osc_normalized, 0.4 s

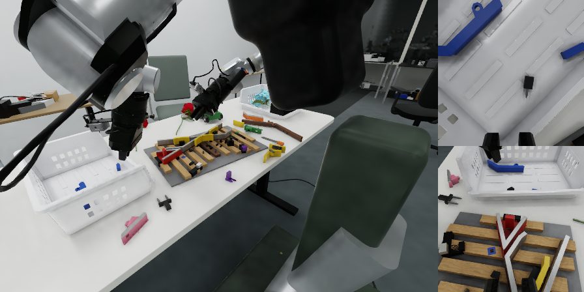R 338 21 153, 0 88 -48, 100 2 3, 20. L 292 335 127, 18 23 -96, 72 -70 -4, 17. Camera -295 509 447, 62 -62 -48, -70 -71 0

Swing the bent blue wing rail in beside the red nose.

[0.000, 0.000, 0.000, 0.000, 0.000, 0.000, 0.57, -0.026, 0.080, -0.008, 0.015, -0.034, 0.132, 0.64]
